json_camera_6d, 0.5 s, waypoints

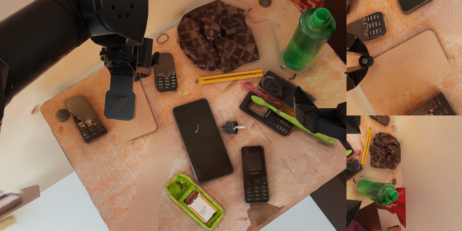R 235 -59 680, -26 -56 79, 94 -33 8, 94. L -77 -93 883, 0 13 99, -100 -9 1, 18. Camera 850, 0 -32 -95
{"right": {"position": [0.235, -0.059, 0.680], "rotation": [-0.217, -0.763, -0.609, 0.941, -0.329, 0.077], "gripper": 0.094}, "left": {"position": [-0.077, -0.093, 0.883], "rotation": [-0.090, 0.988, -0.125, -0.996, -0.089, 0.012], "gripper": 0.018}}

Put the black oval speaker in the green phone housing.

{"right": {"position": [0.235, -0.059, 0.680], "rotation": [-0.217, -0.763, -0.609, 0.941, -0.329, 0.077], "gripper": 0.094}, "left": {"position": [-0.023, 0.023, 0.824], "rotation": [-0.334, 0.936, -0.110, -0.940, -0.323, 0.109], "gripper": 0.003}}
